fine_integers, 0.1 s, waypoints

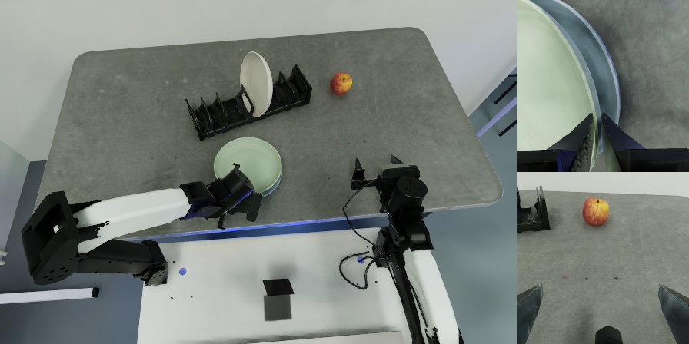R 237 -301 100, 96 1 -29, 2 -100 1, 94. L 189 84 59, 50 -21 -84, -76 35 -54, 6. Camera -157 38 831, 46 -2 -89, -7 -100 -1
23669,-30078,10050,-25240,-303,-18652,9380,18860,8449,5865,-14911,23019,-6729,598

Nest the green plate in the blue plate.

23670,-30084,10061,-25237,-296,-18656,9380,19042,8251,4564,-14692,23031,-6839,0
